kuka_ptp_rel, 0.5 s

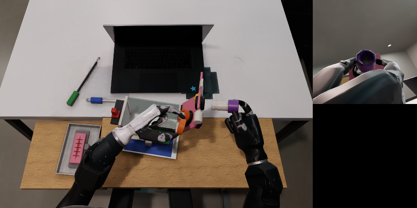R joints -19 -7 -17 -15 43 32 12, 453 -191 285, 27 65 71, 96 -11 -26, 33, tips 10 90 163, 11 145 178, -5 101 117, -19 108 113, -38 117 110. L joints -30 7 -15 -10 1 5 -25, 406 -51 246, -22 -97 -10, 79 -24 57, 40, tips 10 98 159, 11 161 162, 26 112 111, 34 109 111, 57 108 108. Camera 133 -19 880, 47 4 -88, 9 -100 0

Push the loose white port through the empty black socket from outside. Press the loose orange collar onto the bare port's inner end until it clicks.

R: PTP_REL {A1 0.43, A2 -3.12, A3 4.93, A4 -0.20, A5 4.66, A6 -3.92, A7 -5.31}
R: GRIP(0.0)
L: PTP_REL {A1 -0.75, A2 -5.02, A3 3.74, A4 4.05, A5 -2.35, A6 0.10, A7 4.58}
L: GRIP(0.0)
